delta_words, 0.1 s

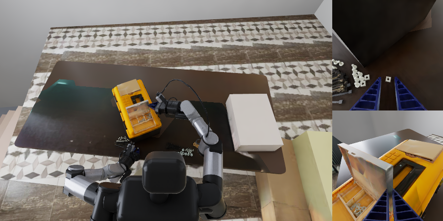R -123 1107 696, -89 30 34, 39 11 91, 8. L -225 1373 487, 30 55 78, 93 0 -36, 24. Camera 1390, -1 86 51, 100 1 0

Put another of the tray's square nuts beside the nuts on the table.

R right 0 close 5 L right 5 up 32 near 8 tipaway 0 open 1
